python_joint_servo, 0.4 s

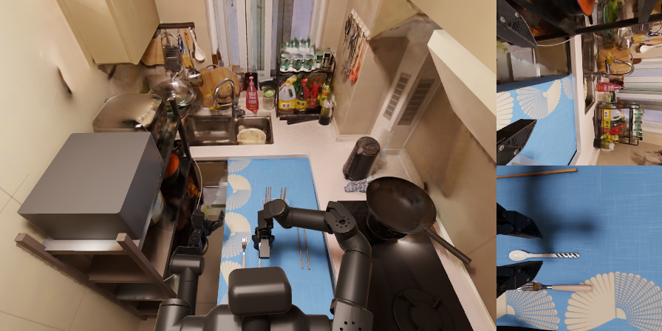R joints -95 -24 115 -88 9 -23 63, 420 -26 100, 0 0 -100, 1 100 0, 39. L joints -1 9 0 -119 8 43 -6, 584 220 190, 95 -15 -28, -15 -99 1, 108. Camera -106 -5 1306, 66 3 -75, 2 -100 -3
right.servo_j([-1.652, -0.410, 2.006, -1.530, 0.158, -0.393, 1.100])
right.gripper.move(0.039)
left.servo_j([-0.023, 0.152, -0.001, -2.083, 0.148, 0.748, -0.097])
left.gripper.move(0.108)

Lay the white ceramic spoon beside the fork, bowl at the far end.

finish()
